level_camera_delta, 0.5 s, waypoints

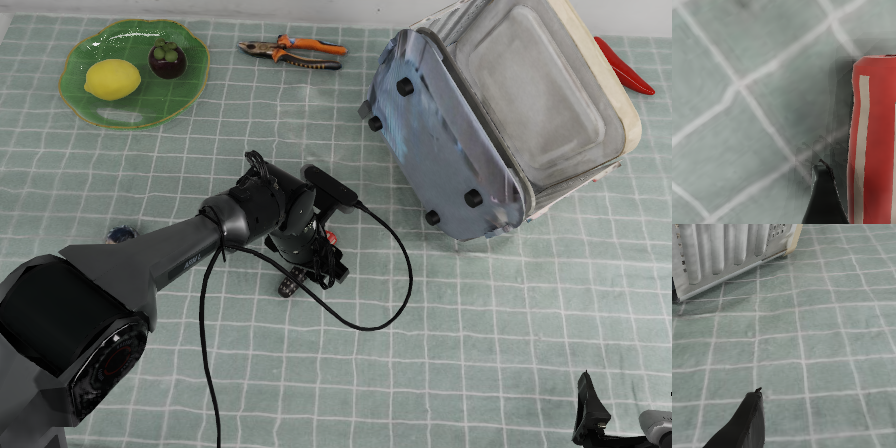R 328 645 148, 6 39 92, 100 4 -8, 99. L -36 738 349, 12 98 13, 77 -1 -64, 48. Camera 759, 0 87 48, 100 0 0

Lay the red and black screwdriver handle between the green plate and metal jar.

L499505500501500500482
